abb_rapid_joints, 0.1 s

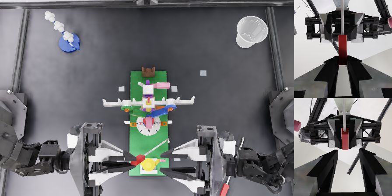R joints 33 -6 42 64 -45 106, -132 -38 257, 11 98 -16, -90 3 -43, 26. L joints -29 -7 46 -42 -44 -122, -130 33 268, -2 -100 -5, 90 -4 44, 9. Camera -156 -7 800, 29 1 -96, -1 -100 -1
T_ROB_R: MoveAbsJ [33.3,-6.1,42.3,64.1,-45.3,106.2], vmax, fine, tool0;
T_ROB_R: g_MoveTo 26.0;
T_ROB_L: MoveAbsJ [-29.4,-6.6,45.6,-42.1,-44.0,-122.4], vmax, fine, tool0;
T_ROB_L: g_MoveTo 9.2;

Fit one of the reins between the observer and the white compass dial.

T_ROB_R: MoveAbsJ [32.9,-5.8,41.8,64.0,-45.9,105.9], vmax, fine, tool0;
T_ROB_R: g_MoveTo 26.8;
T_ROB_L: g_MoveTo 0.0;
